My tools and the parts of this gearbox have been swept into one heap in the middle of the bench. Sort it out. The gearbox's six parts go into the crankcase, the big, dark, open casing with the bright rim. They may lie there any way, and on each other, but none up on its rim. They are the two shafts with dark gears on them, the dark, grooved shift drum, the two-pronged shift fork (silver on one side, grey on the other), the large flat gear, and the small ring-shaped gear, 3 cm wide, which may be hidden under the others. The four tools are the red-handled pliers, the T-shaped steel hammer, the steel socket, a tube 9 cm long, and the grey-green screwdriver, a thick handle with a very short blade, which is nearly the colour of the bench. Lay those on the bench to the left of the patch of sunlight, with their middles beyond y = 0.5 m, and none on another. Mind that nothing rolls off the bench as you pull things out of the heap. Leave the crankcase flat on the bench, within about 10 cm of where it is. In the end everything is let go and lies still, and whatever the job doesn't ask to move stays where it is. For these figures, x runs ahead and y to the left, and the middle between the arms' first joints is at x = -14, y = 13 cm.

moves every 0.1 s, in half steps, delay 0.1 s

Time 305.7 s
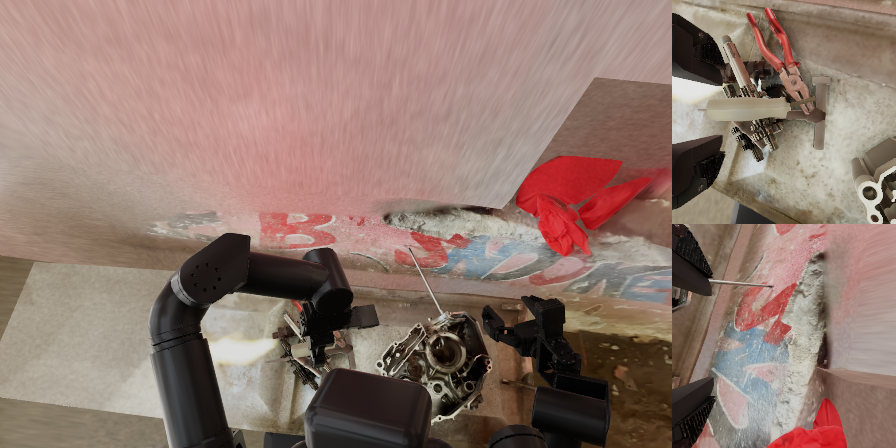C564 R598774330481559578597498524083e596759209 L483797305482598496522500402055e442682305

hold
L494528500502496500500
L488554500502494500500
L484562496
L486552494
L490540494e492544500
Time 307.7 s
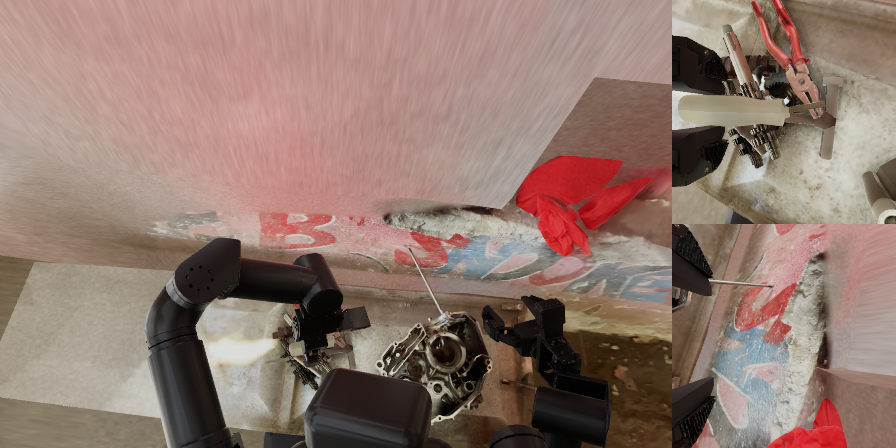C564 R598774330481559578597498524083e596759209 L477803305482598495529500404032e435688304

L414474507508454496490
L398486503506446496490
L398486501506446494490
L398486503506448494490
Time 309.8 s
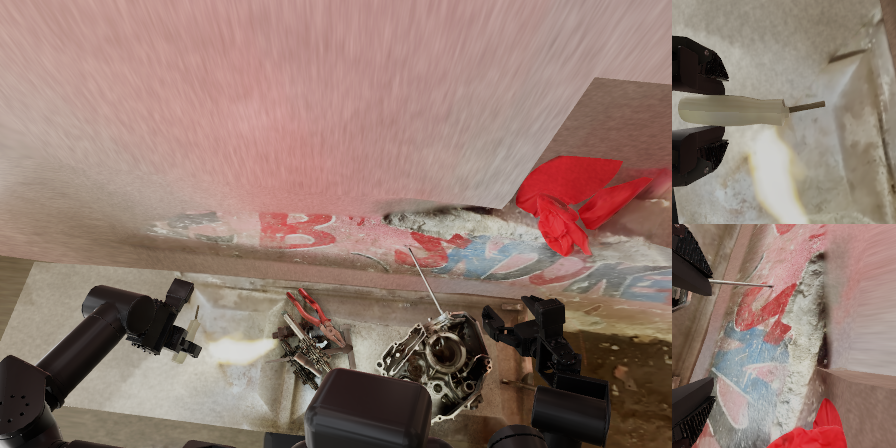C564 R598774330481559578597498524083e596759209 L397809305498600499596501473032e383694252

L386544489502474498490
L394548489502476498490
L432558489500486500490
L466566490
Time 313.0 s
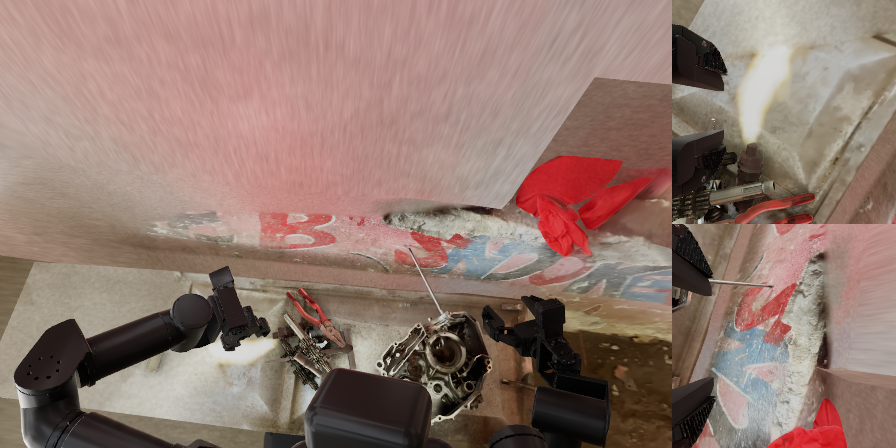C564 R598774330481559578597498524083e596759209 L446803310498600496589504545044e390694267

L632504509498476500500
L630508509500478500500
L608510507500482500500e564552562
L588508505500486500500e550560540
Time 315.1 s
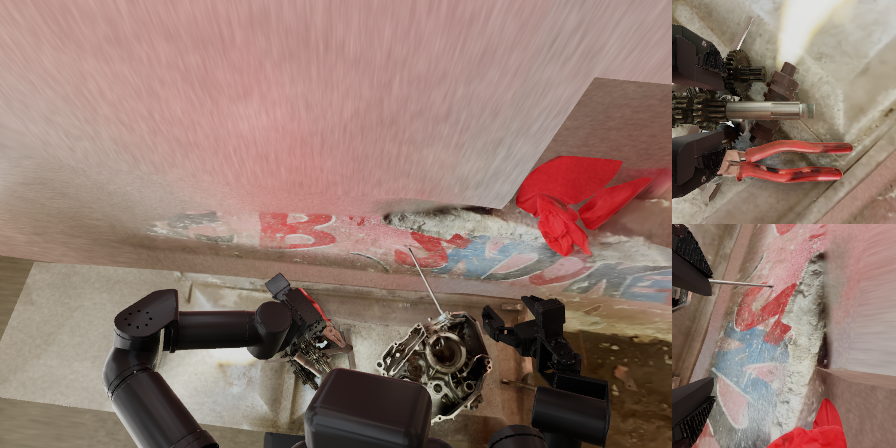C564 R598774330481559578597498524083e596759209 L478818312498600494577506564044e410714288

L502508500502500500460
L500504498500500500464e496516490
L498504498500500500477e496516490
L498504498500500500477
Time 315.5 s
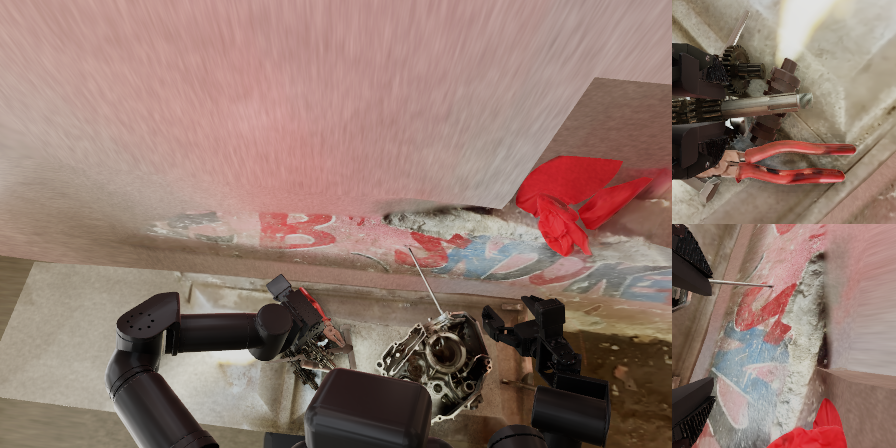C564 R598774330481559578597498524083e596759209 L479819313498600495577505564024e410717287

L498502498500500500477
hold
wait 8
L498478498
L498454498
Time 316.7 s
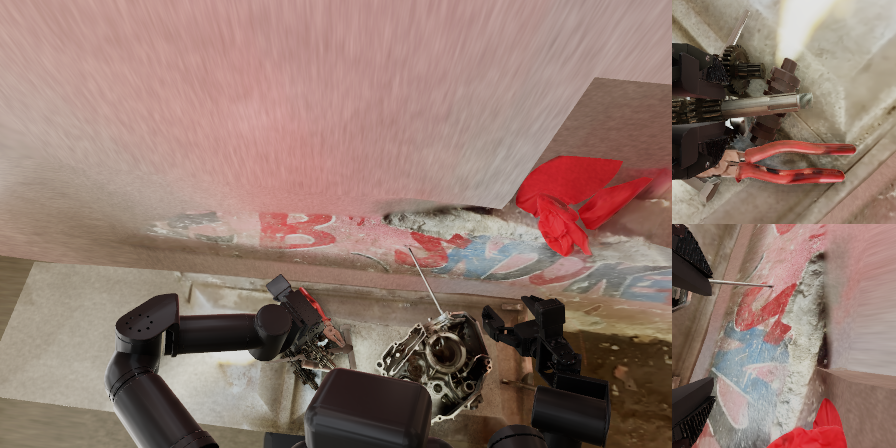C564 R598774330481559578597498524083e596759209 L479819312498600495577505564024e409717286

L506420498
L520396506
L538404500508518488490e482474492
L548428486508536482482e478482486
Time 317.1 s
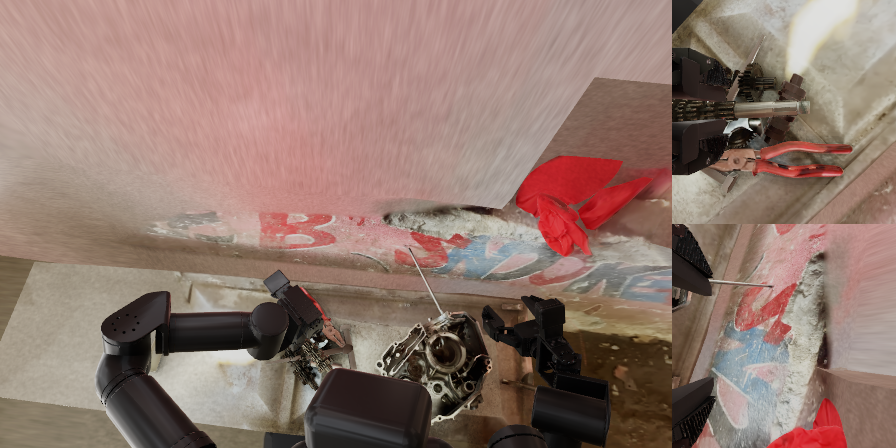C564 R598774330481559578597498524083e596759209 L480805310499600494578505562011e406712286

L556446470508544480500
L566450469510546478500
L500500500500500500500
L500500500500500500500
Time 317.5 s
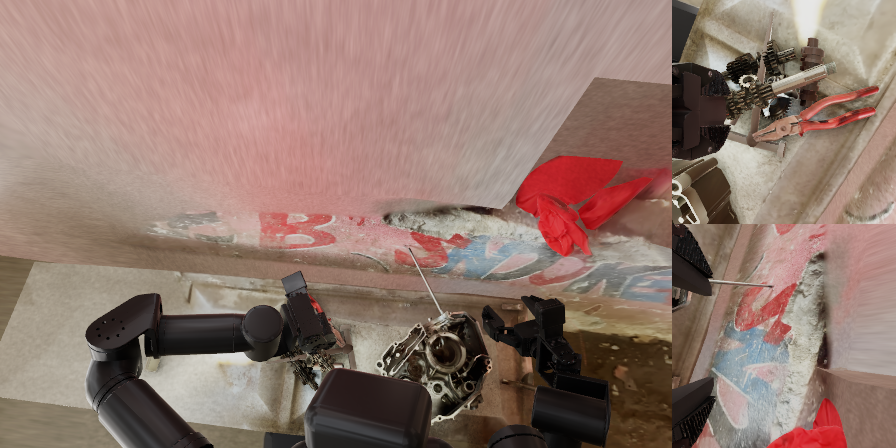C564 R598774330481559578597498524083e596759209 L490796305510600497591492541000e404710284

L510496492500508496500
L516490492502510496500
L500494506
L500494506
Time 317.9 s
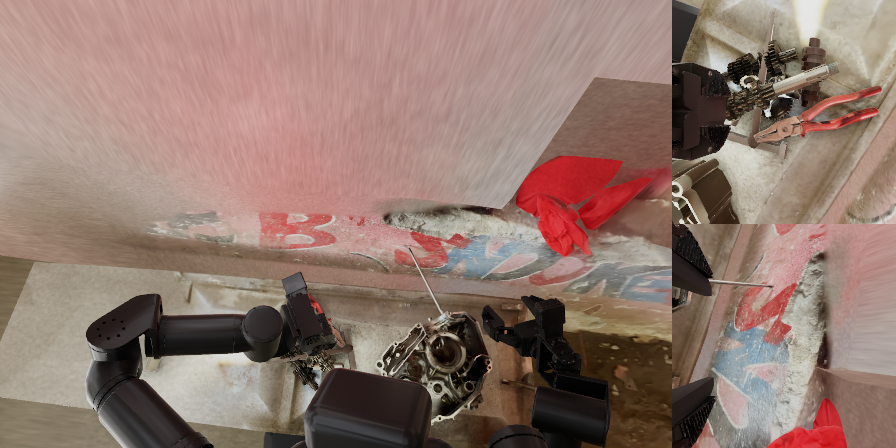C564 R598774330481559578597498524083e596759209 L490797304510599496592492539000e404710284

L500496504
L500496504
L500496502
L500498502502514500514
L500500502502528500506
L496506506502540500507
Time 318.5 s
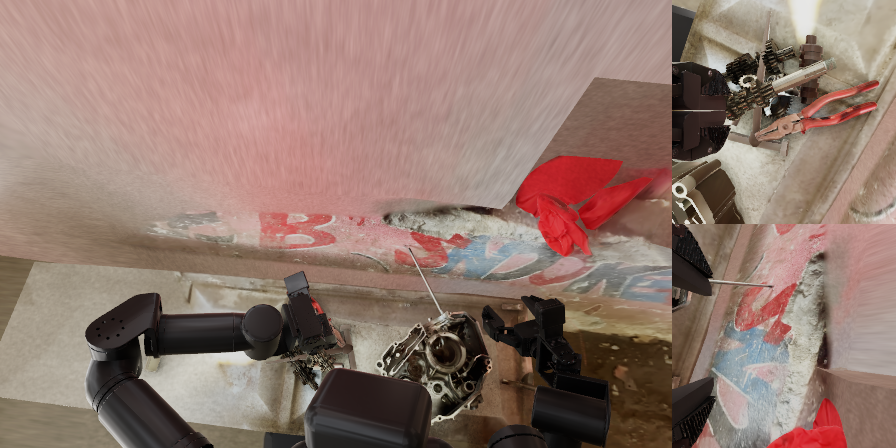C564 R598774330481559578597498524083e596759209 L490796304510599497594492532004e404709284

L496508504502550500500
L492508504502554500506
L494506506502554500506
L494506506504554502509
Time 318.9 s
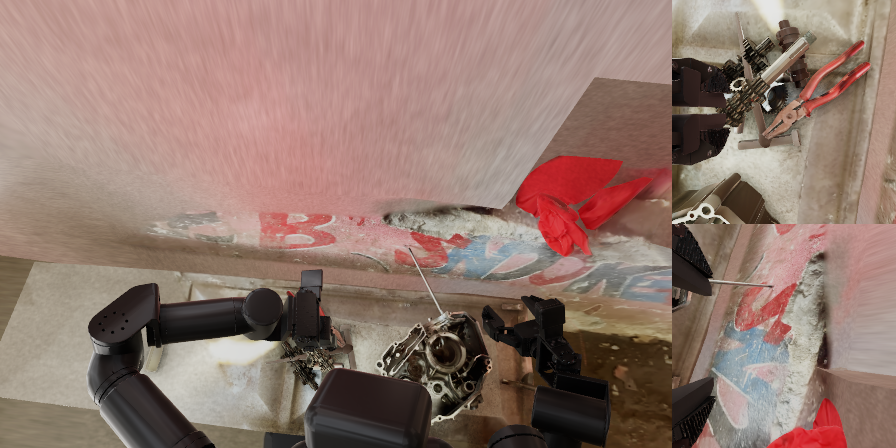C564 R598774330481559578597498524083e596759209 L490797304509599495600491497008e406706287

L496506506504556502506
L494508504502556502509
L494508506502556500506
L494508504502556500509
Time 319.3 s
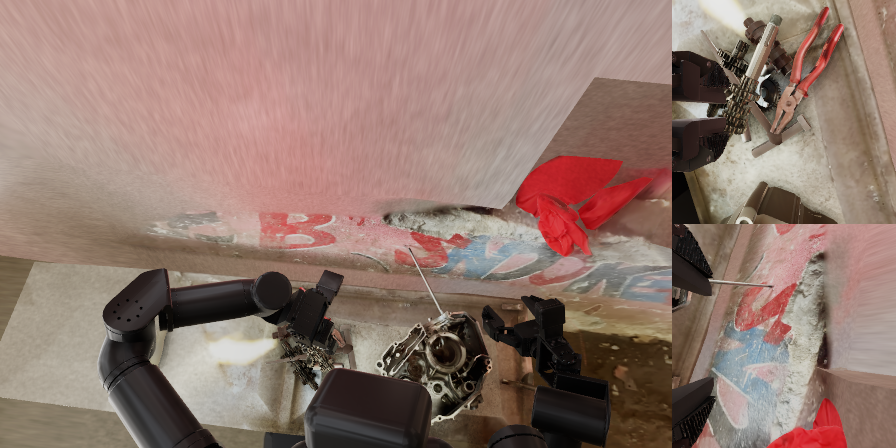C564 R598774330481559578597498524083e596759209 L489798305506600494590492458017e412703292

L494506504504556502506
L496506504504556502509
L498504504502556500506
L498504506502556500509e534486520
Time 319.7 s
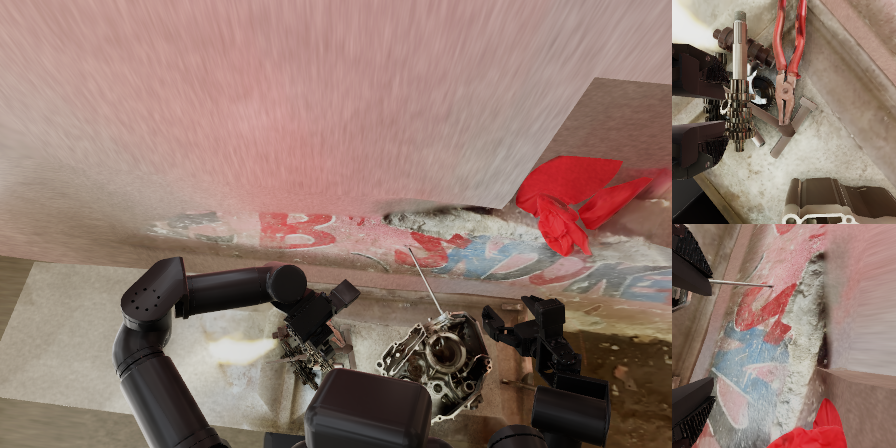C564 R598774330481559578597498524083e596759209 L488800305503600493566493425025e419701297

L498504506504556500506e530488518
L496504506504556502509
L498504502504556500506
L502504500502556500509
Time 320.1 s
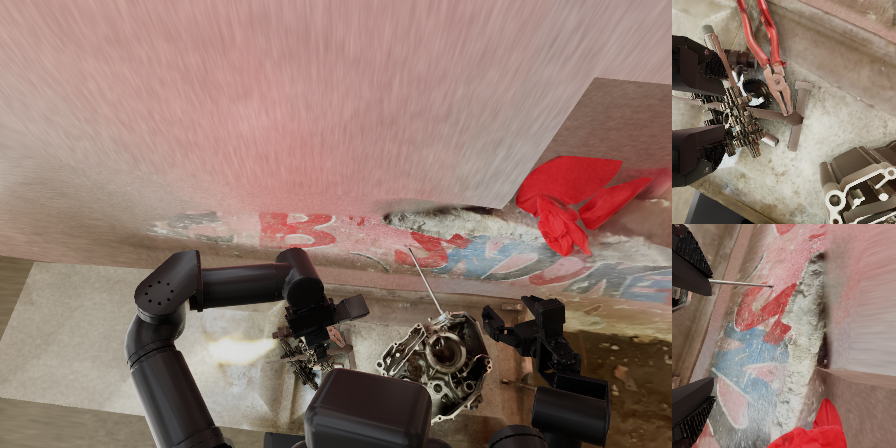C564 R598774330481559578597498524083e596759209 L487801306500600495531495405034e425699300

L500506498502556500506e514470508
L500506498502556500509e514448510
L488506502504558502506
L488506502504558502509
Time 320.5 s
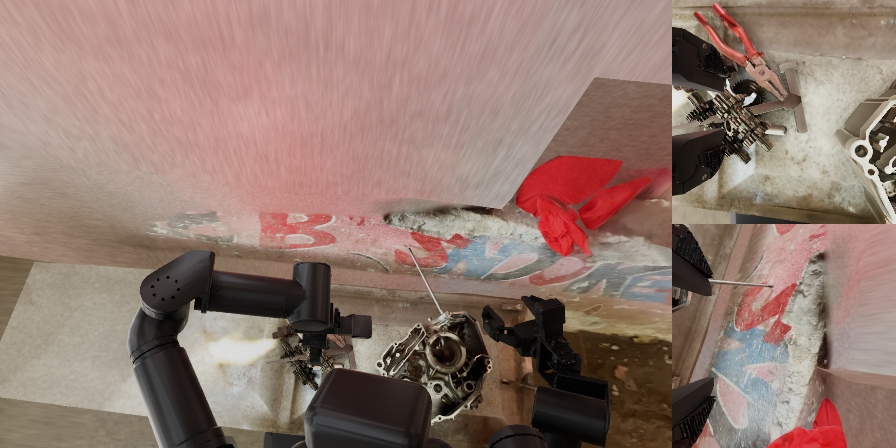C564 R598774330481559578597498524083e596759209 L487802306500600496492496400043e427695302

L490506500504558502506
L488506500504558502509
L486508500502556502506
L486506500502552504508
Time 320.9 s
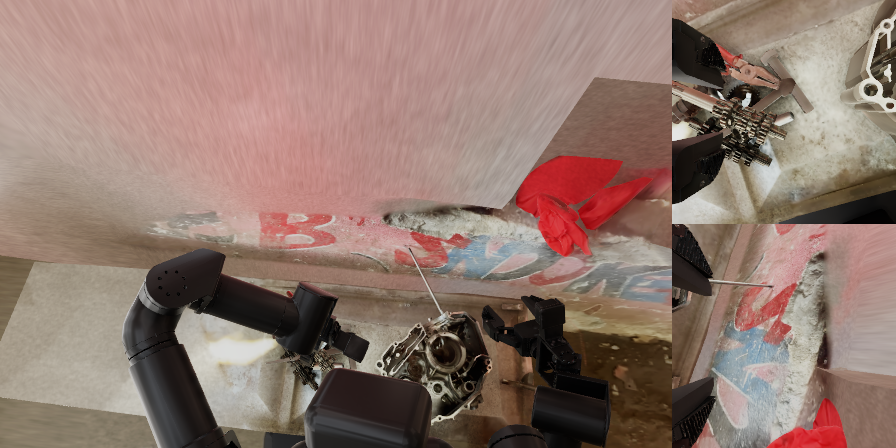C564 R598774330481559578597498524083e596759209 L487803307499600500452499412051e429685302

L486506500502550504506
L490506500502538502506
L488504500502526502500
L492502498500512502500
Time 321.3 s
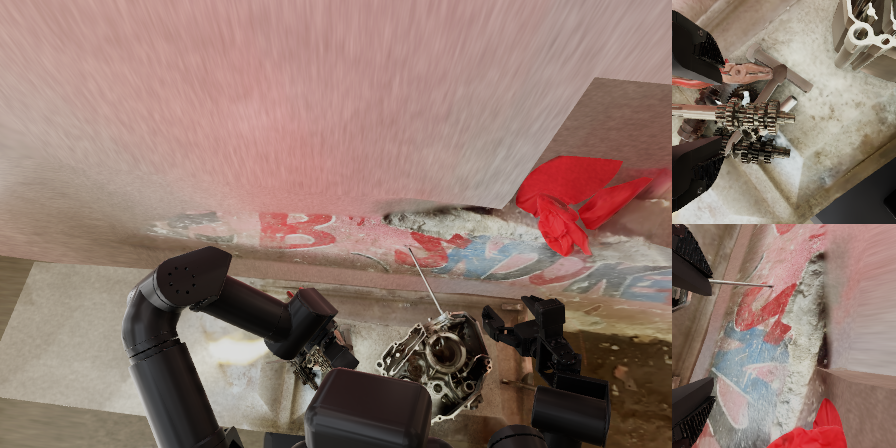C564 R598774330481559578597498524083e596759209 L486804307499600502428500431058e431678302

L494502498
hold
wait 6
L494528502
L490556504
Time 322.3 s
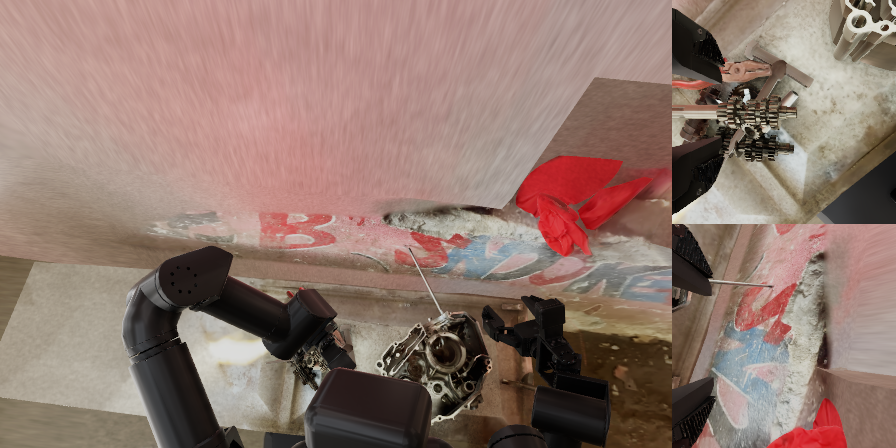C564 R598774330481559578597498524083e596759209 L485805307498600502425500434059e432678302

L490564500
L494554498
L498542498
L500534498e498538502
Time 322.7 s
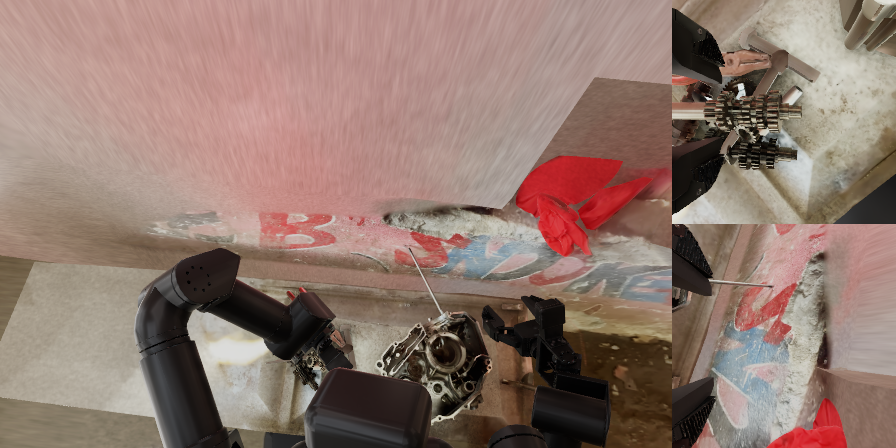C564 R598774330481559578597498524083e596759209 L483816308498600502425499433059e434685304

L500520498500500500460e492528500
L502508498500500500460
L504500500502500500460
L502500498500500500461
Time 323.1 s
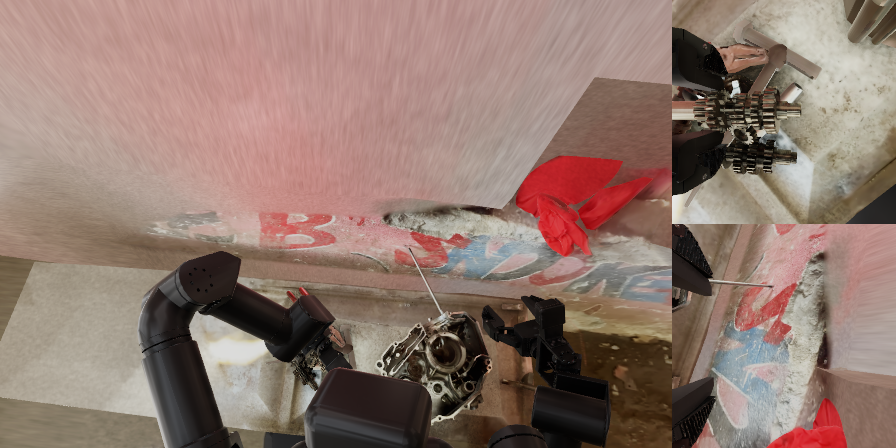C564 R598774330481559578597498524083e596759209 L483819308497600502425499434041e433689304

L500500498500500500460
L500500498500500500460
hold
L502474500
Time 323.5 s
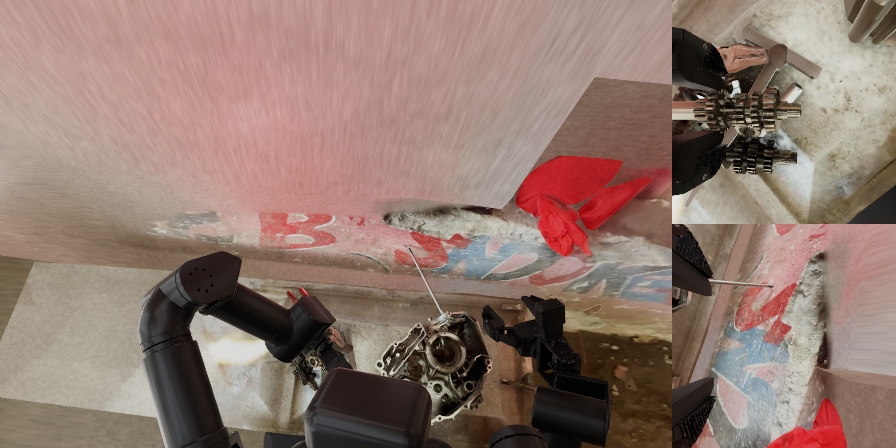C564 R598774330481559578597498524083e596759209 L483819308497600502425499434041e433688304

L502450500
L510414506
L518394512
L532408508500480492490
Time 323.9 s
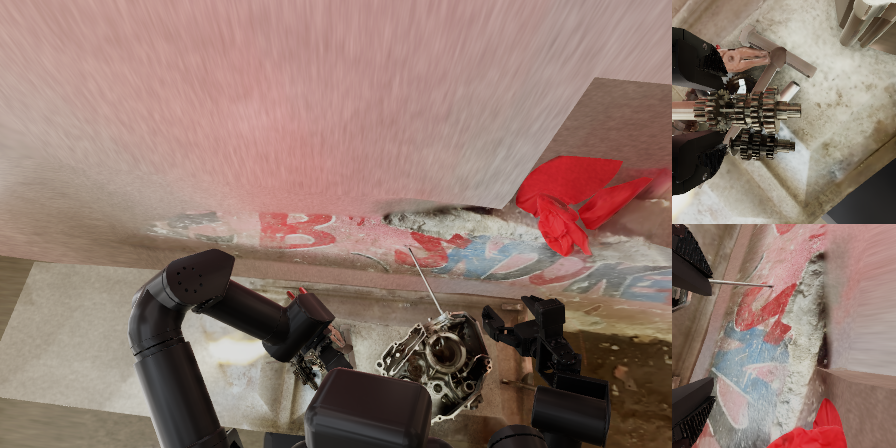C564 R598774330481559578597498524083e596759209 L483809306496600500425498434041e431683302

L542430506496462488490
L552448502494452486490
L562454496492450484490
L568456493492448484490e488552504
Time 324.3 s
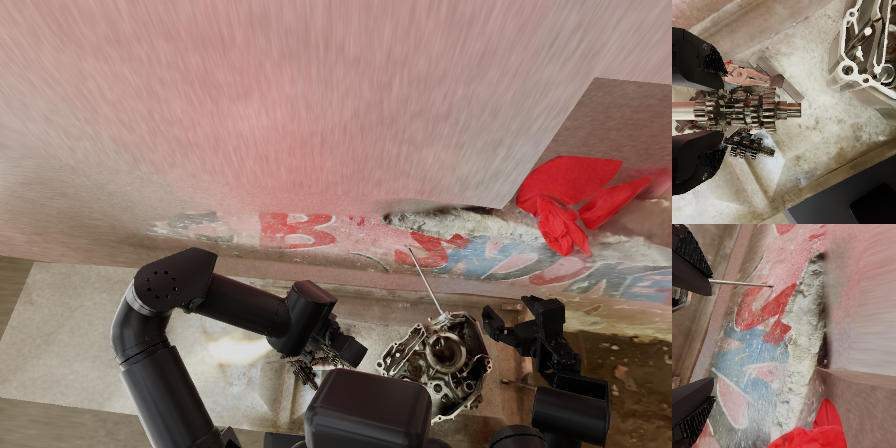C564 R598774330481559578597498524083e596759209 L490796305503600496446498416041e427681300

L568456495492448484490e496558506
L570456491490450484490
L568456491490450484490
L556464496492460486490
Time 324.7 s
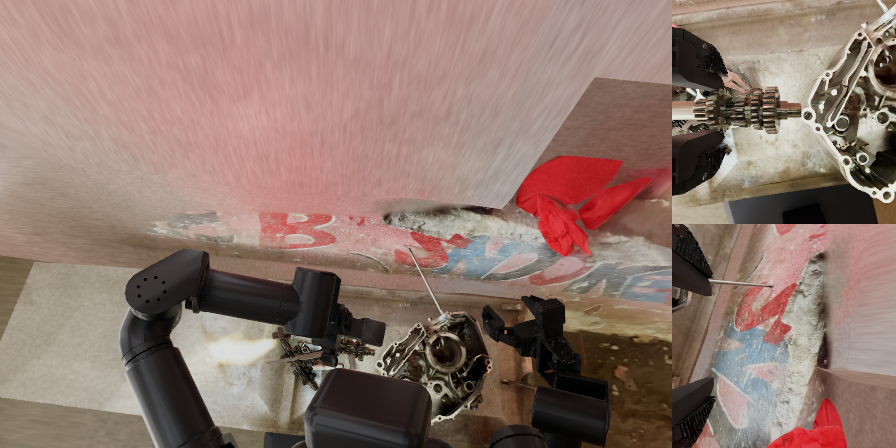C564 R598774330481559578597498524083e596759209 L502789303514599493480496402041e426690301

L546470496494470490490
L524484500498484494490e508490504
L514490502500496496490e504484502
L502494506
